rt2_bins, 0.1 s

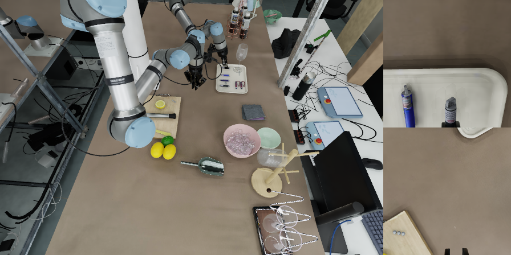R 385 -294 202, 0 -1 -100, 85 -52 0, 18. L 600 97 45, 34 -1 -94, 5 100 0, 12. Camera 417 -1132 1011, -3 57 -82, 100 6 0

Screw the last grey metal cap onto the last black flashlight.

0 128 128 128 128 128 128 203 128 128 126 128 128 128 255
